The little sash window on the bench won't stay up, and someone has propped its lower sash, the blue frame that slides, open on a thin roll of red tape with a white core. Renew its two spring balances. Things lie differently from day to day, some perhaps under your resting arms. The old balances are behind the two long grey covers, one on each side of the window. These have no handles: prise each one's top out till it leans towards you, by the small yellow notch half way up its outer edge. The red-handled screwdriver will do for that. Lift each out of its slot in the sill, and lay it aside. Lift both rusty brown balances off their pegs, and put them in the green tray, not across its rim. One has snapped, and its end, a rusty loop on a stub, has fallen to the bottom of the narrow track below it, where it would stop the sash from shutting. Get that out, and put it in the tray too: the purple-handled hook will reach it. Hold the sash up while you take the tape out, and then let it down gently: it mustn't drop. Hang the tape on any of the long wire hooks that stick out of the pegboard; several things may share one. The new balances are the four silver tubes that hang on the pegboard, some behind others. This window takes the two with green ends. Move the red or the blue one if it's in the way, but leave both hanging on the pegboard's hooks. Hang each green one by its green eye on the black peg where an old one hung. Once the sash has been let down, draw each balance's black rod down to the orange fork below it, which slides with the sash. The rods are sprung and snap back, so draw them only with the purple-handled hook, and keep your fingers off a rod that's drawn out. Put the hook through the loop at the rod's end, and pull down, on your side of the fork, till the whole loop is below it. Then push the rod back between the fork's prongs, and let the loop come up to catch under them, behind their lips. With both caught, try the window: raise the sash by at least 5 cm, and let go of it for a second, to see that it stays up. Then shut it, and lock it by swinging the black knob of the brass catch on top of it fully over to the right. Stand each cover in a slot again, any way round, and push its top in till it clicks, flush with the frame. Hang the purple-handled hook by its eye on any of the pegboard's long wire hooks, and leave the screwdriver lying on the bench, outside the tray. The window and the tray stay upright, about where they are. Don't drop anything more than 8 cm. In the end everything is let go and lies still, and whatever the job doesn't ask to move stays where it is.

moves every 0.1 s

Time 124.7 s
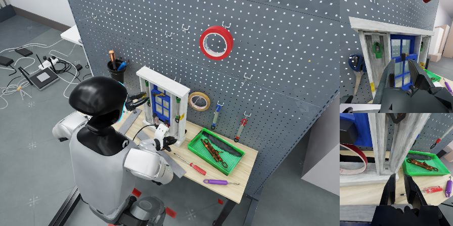C550 R507731405572543554568473431017e495692344 L477676425589480541542500409027e395684384

R468489527499485495500 L503504494
R478492518499490497500 L503503495
R480493516500491497500 L503503495
R481492516500491497500 L503503495
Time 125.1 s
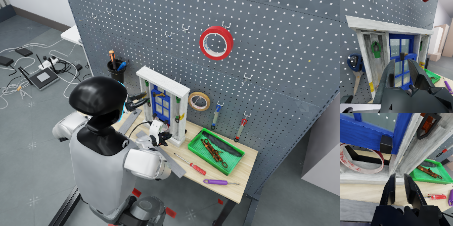C550 R502729411568541561573469439017e493691347 L478677424589481540541501409027e395684384

R480491517500491498500 L502502496
R482492515500492498500e490500505 L501501497
R483494513501493499500e490500504
R485493512501494499500
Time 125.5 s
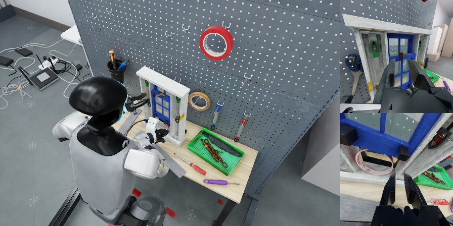C550 R498728414565541564576466445017e491691349 L478677424590481540541500409027e396684384

R488493510501495498500
R486492511501495499500
R485492512502494499500
R486493510502495499500
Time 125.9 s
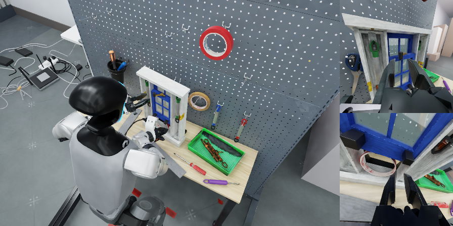C550 R497727416564540566577464447017e490690351 L478677424590481540540500409027e395684384

R488494508502496500500
R489494506502497500500
R491494506502497500500
R490494506502497500500
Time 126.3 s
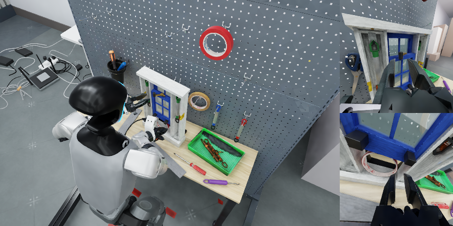C550 R496727417563540566578464448017e490690351 L478677424590481540540500409027e395684384

R490494506502497501500
R493496504
R496497502
R498498501
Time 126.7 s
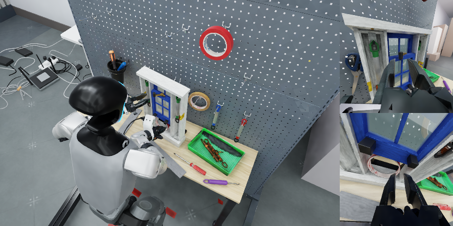C550 R494726418561540568579465449017e489690351 L478677424590481540540500409027e396684384

R499499501
hold
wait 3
R505503505500500499495 L511498505
R509506509500500499495 L519496508
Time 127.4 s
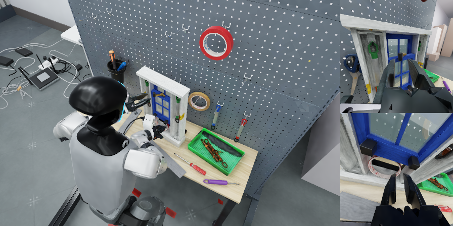C550 R495726419561539569579464450014e489690352 L480676424590480539540500408027e397685385

R509506509 L518498508
R508505508 L514502507
R507505508 L513500507
R505504506 L510499505
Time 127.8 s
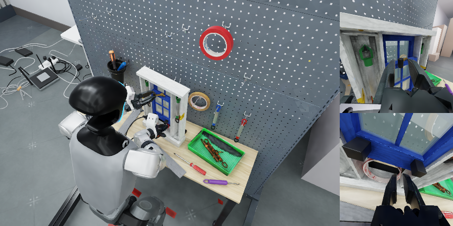C550 R498728422561539569579464450012e488688355 L485675426590481539539500408027e402686388

R505504505 L505501503
R505503506 L501501502
R505503506
R503502504
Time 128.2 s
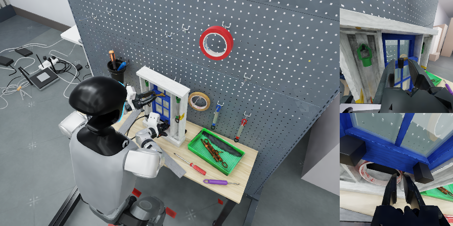C550 R499729424561539569579464450012e487687356 L486675426590482539540500408027e402686389

R502501501
R500500501500500500488 L501499501500500500473
R499499501500500500488 L501500501500500500473
L500500501500500500486
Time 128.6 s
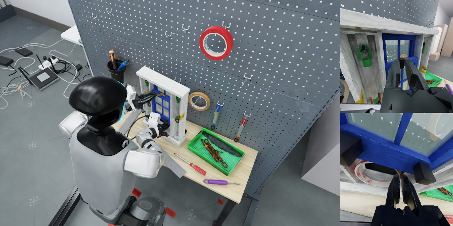C550 R500729424562539568579464450004e487687357 L486675427590482539540500408013e402686389

L500500500500500500488
L500499500500500500488
L500499500500500500488
L500496500
L500493500
L500490500
L500488500
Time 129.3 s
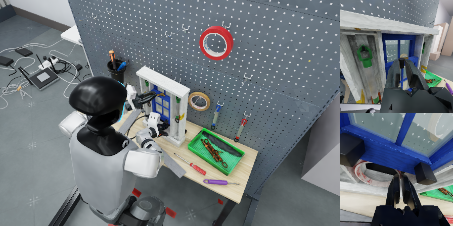C550 R499729424561539568579464450004e487687357 L486675427590483539540501408013e402686389

L500489500
L500491500
L500493500
L500493500
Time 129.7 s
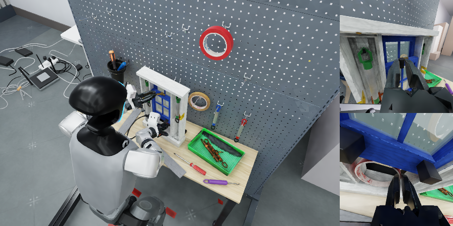C550 R499729424561539569579464450004e487687357 L486674427591484539540501408013e402685390

L500494500
L500494500
L500495500
L500496500
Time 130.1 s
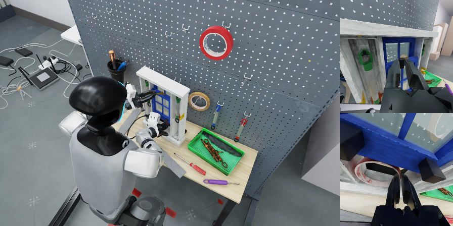C550 R499729424561539568579464450004e487687357 L486673427591483539540501408013e402685390

L500497500
L500497500
L500498500
L500497500
L500497500
L500498500
L500498500
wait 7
R501499500
R500498500
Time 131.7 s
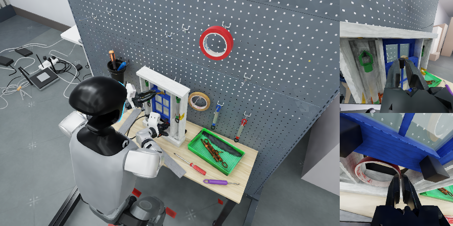C550 R500729424562539568579464450004e487687357 L486673427590482539540501408013e402685390

R497498496
R493499492
R491499489
R489498490
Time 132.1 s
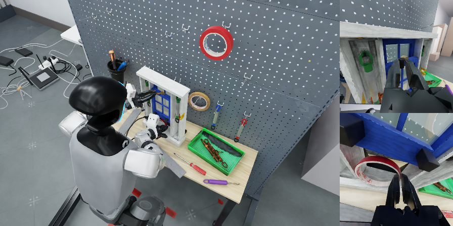C550 R498729421562540568578464449004e488689354 L486673427590482539539501408013e402685390

R486496481
R483494472
R497491470
R512489474502499499496
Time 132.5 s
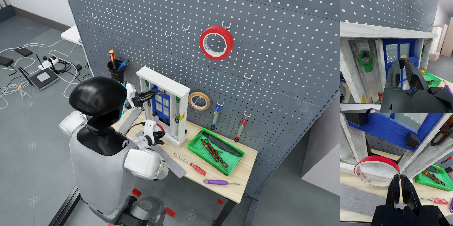C550 R497728411563540567578463449004e492692346 L486673427590482539539501408013e402685390

R522490477
R524492477501501499496
R526493477e519499471
R528493477501501499496e518498470
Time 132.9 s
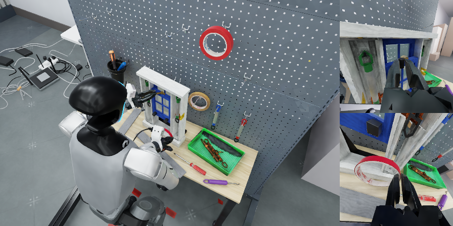C550 R506727402564540566577462448004e501692337 L486673427590482539539501408013e402685390

R523492484
R526489487502502497497
R529491484502502498496
R535491480502503497497
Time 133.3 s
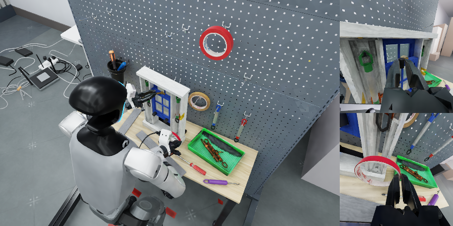C550 R516724396566537566575460447004e506690329 L486673427590482539539501408013e402685390

R527493484502503499497
R527493489502503500497
R533494490502503499497
R541494488502504498497
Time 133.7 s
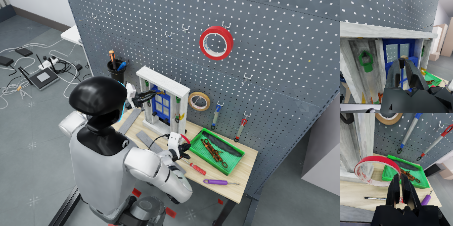C550 R526723391568534564573460444004e511686324 L486673427590482539539501408013e402685390

R542494495503504499497 L500508500
R545493500502505499497 L500517500
R546492503502505499497 L500525501
R534493502502504499497 L500523501
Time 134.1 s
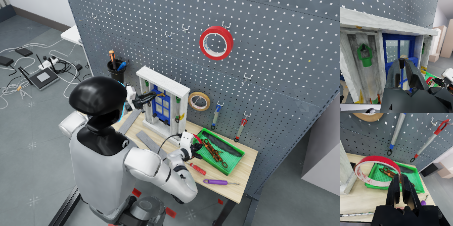C550 R538721391571533563571460441004e515683324 L486675427590480538539500408013e403687388

R534490503501503499497 L500523501
R537485506 L500526500
R544480507 L500531501
R532487503 L500524501
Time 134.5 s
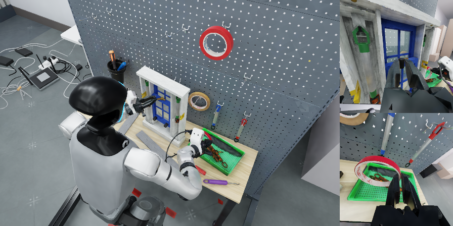C550 R550717393571532562570460441004e519679325 L486683427590479538539500408013e405689386

R529483497 L500523500
R532477492500501501497 L500525500
R538469490500500501497 L500530500
R526478495 L500524501
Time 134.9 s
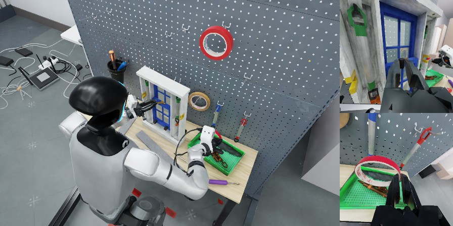C550 R560711391571534562571460442004e523673323 L486689427590479538539500408013e407691384

R525477492501500502497 L500519500
R527473489501498502497 L500515500499500503490
R534465484501498501497 L500515500
R524472490 L500513500
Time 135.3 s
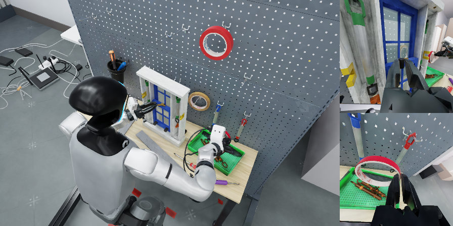C550 R568704387567537564574461445004e525665319 L486692427590479538539500408013e409692384

R525471491502499501497 L500513500499500503490
R528469490502498501497 L500514500499500503490
R536463486501499500497 L500515500499500503490
R528471490 L500513500499499503490
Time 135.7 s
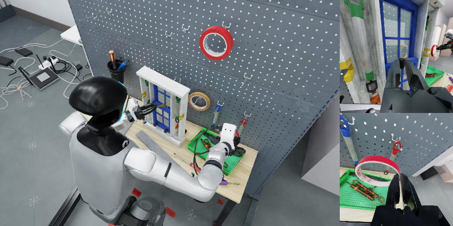C550 R575697384563540567577463449004e527659317 L486695427590479538539500408013e410692383

R530475503502501500497 L500510500499499503490
R533477515502500500497 L500508500
R530481511 L500507500
R525496509498502499496 L500507500499500502518
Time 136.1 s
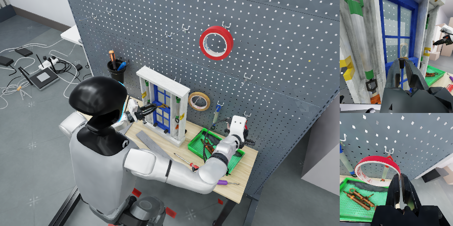C550 R582692390561539569579466449004e528659324 L486695427590479538539501408014e410692383

R524502514499503499497 L500507500499500502518
R521508515500503498497 L500506499498500502514
R519516503499504498496 L500507497498501502500
R513510498499502498496 L487509491
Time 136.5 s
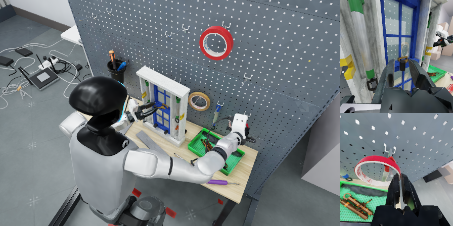C550 R586697396561540568579466449004e527664332 L486696427590480539540500408029e410692383

R510500496 L473510486
R507498494 L473506487
R505497496500502500516 L485498494
R505498496500502500516 L495496499
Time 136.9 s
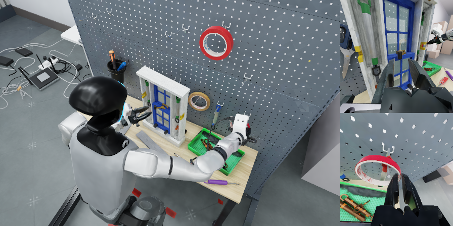C550 R587697395562540568578465449012e527664334 L479699423591482538539501408029e404692380

R505497496500502499512 L497498500
R504495498 L498499501
R503495499 L498500501
R502496499 L498500501
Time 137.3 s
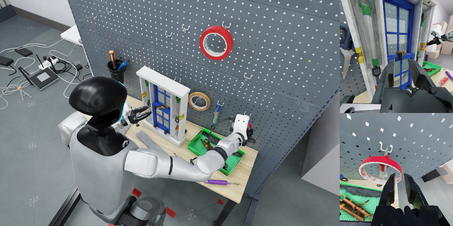C550 R588697395563539567578465448019e527664333 L479698423590481538539501408029e404692380

R502497499 L498500501
R492492489
R482488479
R480488486
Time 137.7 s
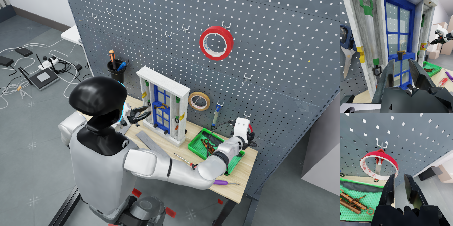C550 R586695388565539565576461448019e528662326 L478698424590482539540500408029e404691380

R480501495505503504500
R486516489506510506500
R489526481506516507507
R489528484508519508507
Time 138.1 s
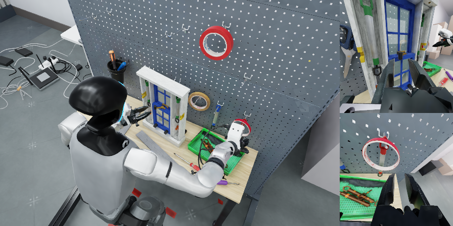C550 R581701384570541559571468437023e526664321 L478698424590481539540500408029e404691380

R488530484508520509507
R489530481507521508500
R488530480506520508505e487525497
R487530481506520508500e486526498
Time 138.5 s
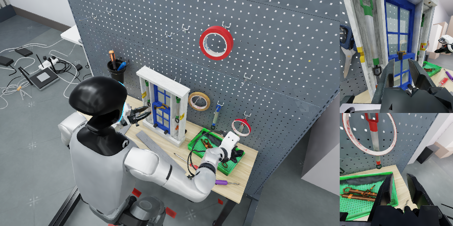C550 R576712377578545544556480420030e523671320 L478698424590481539540500408029e404691380

R486529480505520508505
R487526479504520507500
R484528479505521508505
R482529478505521509500
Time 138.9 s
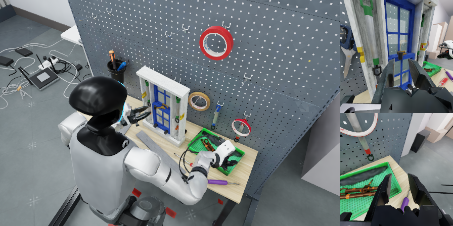C550 R572721371583550526536489408036e518679320 L478698424590481539540500408029e404691380

R483528477505521508500
R482528476504521509500
R487519485503514506500
R488517486502512506500
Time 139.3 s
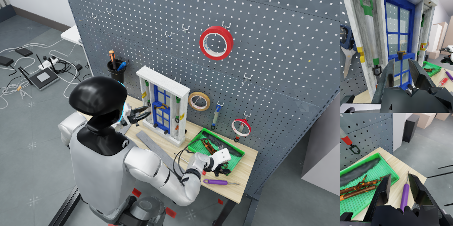C550 R567729365583555511516495401037e514684321 L478698424590481539540500408029e404691380

R487518486502511506500
R484520485503512507500
R489514489502508504500
R490512492501507503500
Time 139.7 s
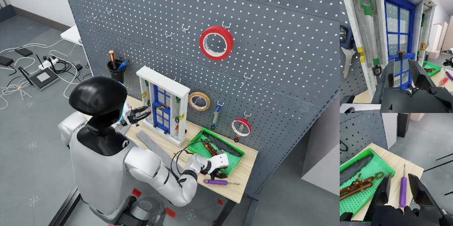C550 R564733361581559503504499400037e511686321 L478698424590481539540500408029e404691380

R490512492501506504500
R489512493501506504500
R491510494501505504500
R490511493500505504500
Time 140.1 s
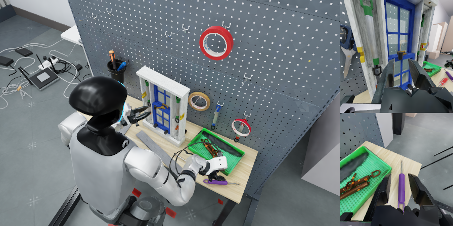C550 R562735359579561498497500400037e510687322 L478698424590481539540500408029e404691380

R490510493501504503500
R490510494501504503500
R491509495501503503500
R493507497500502503500
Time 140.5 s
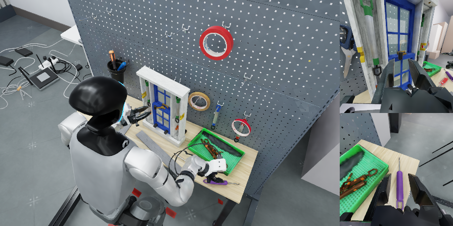C550 R561737357578563495493501400037e509688322 L478698424590481539540500408029e404691380

R494506499
R493506499
R494505500
R494504501
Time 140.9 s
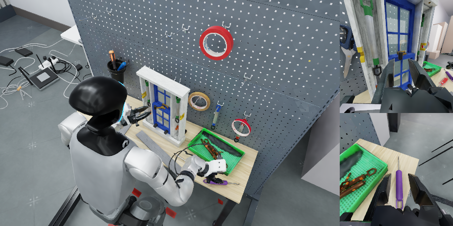C550 R561737357577563494492501400037e508688322 L478698424590481539540500408029e404691380

R495504500
R496503500
R498502500
hold
